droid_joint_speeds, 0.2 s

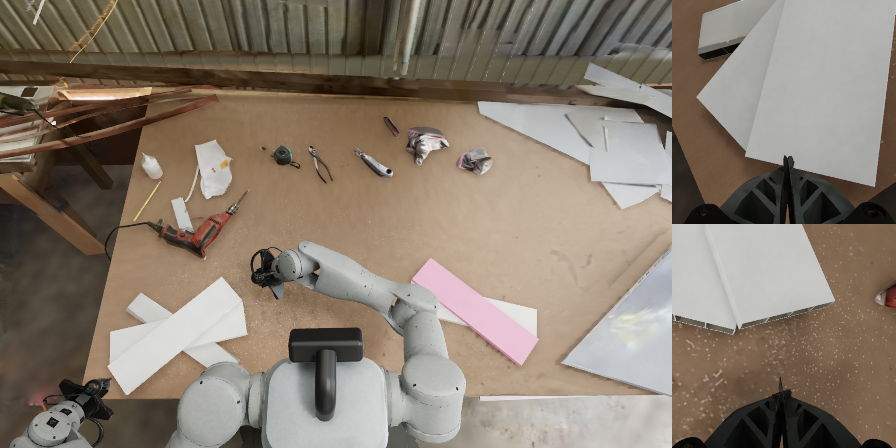R joints -40 -82 19 -86 -12 33 54, 377 220 112, 10 59 -80, 88 33 35, 0. L joints 154 -63 -157 -90 -5 -14 -62, 96 605 101, 60 -1 -80, -50 -78 -37, 0. Camera -91 -15 1292, 49 -1 -87, -1 -100 1

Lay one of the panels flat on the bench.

[0.24, -0.71, -0.20, 1.06, -0.07, -0.69, -0.01, 1.00, -0.01, 0.08, 0.04, 0.18, 0.16, -0.19, 0.08, 1.00]
